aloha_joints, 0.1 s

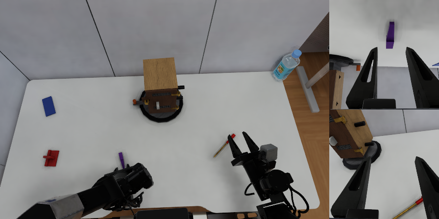R joints 10 71 -6 -62 6 16, 286 -259 179, 96 27 -7, 24 -93 -28, 56. L joints -59 99 -54 31 36 111, 228 141 48, 56 14 -81, -24 97 0, 37. Camera 72 -12 879, 42 -1 -91, -5 -100 -1
[-1.030, 1.729, -0.949, 0.547, 0.622, 1.933, 0.38, 0.181, 1.234, -0.110, -1.078, 0.113, 0.277, 0.58]

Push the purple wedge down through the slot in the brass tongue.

[-1.002, 1.740, -0.917, 0.487, 0.610, 1.967, 0.26, 0.181, 1.234, -0.110, -1.078, 0.113, 0.277, 0.59]
